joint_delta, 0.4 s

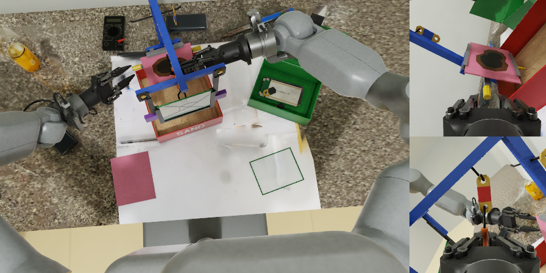R joints 17 51 -75 68 98 -19 -66, 495 51 263, -20 97 -16, 75 5 -66, 11. L joints -35 -44 129 -83 -18 -30 -42, 570 192 121, 63 -73 -28, -53 -14 -84, 33. Camera 129 1 1044, 24 -2 -97, -7 -100 0

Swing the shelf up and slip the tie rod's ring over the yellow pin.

R500500500500500500500489 L530483457520481516522493
